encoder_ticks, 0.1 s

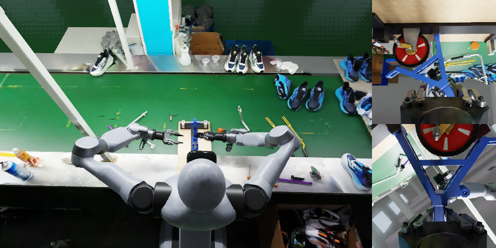R joints -151 -54 66 81 -50 -24 67, 457 4 195, 2 100 7, -80 -2 59, 22. L joints 146 30 -78 -90 103 28 -52, 431 88 183, 2 -96 -29, 100 2 -2, 48. Camera -192 33 1330, 54 2 -84, 3 -100 -1
330,1434,2795,2971,1485,1780,2808,22,3706,2394,1155,1025,3218,2362,1451,48

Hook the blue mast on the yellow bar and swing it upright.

362,1450,2768,3023,1418,1689,2770,0,3706,2394,1155,1025,3218,2362,1451,47
